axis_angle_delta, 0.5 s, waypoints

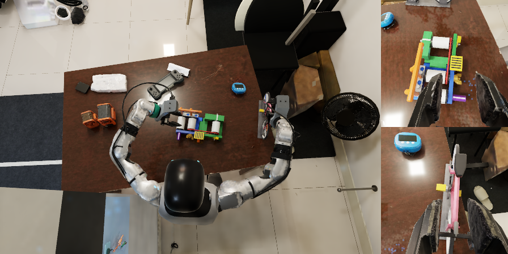R 369 -373 173, 71 -4 -70, -8 -100 -2, 30. L 309 50 225, -10 -80 -59, -99 12 0, 41. Camera 1 -12 1078, 31 2 -95, 1 -100 -1

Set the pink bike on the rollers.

right position: -0.1 -0.5 -1.2; rotation: -0.05 0.57 -0.82 1.6
left position: 0.0 -0.2 0.3; rotation: -0.76 -0.22 -0.61 0.4; gripper: 4.0
